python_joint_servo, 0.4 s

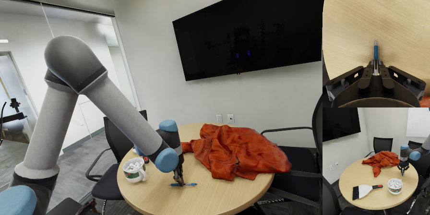R joints -212 -56 121 -155 -90 -142, 497 -155 28, -1 0 -100, 94 34 -1, 10. Camera -19 -514 561, 79 56 -25, 52 -82 -23
arm.servo_j([-3.704, -0.969, 2.108, -2.702, -1.572, -2.481])
arm.gripper.move(0.010)

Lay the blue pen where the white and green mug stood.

arm.servo_j([-3.664, -1.040, 2.091, -2.616, -1.571, -2.441])
arm.gripper.move(0.000)
